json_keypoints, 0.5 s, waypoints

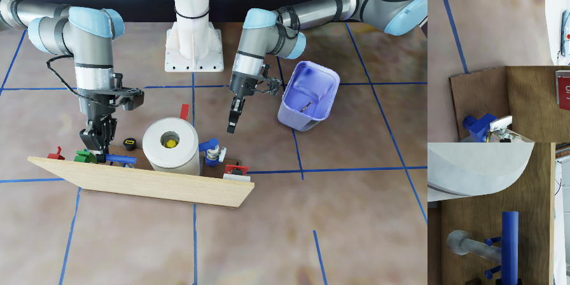R 621 -225 263, 69 -10 -72, 71 -11 70, 17. L 516 116 190, 63 -22 -74, 70 -25 67, 0. Camera 849 21 817, -42 6 -91, 5 100 4
{"right": {"points": [538.1, -212.4, 349.3, 607.6, -222.9, 250.4, 633.6, -226.9, 275.9]}, "left": {"points": [440.1, 142.8, 279.5, 522.7, 113.6, 197.0, 508.6, 118.6, 183.5]}}

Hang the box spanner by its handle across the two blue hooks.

{"right": {"points": [540.8, -212.5, 337.2, 616.1, -223.8, 243.9, 630.7, -226.1, 258.1]}, "left": {"points": [440.1, 142.8, 279.7, 522.7, 113.6, 197.1, 508.7, 118.6, 183.7]}}
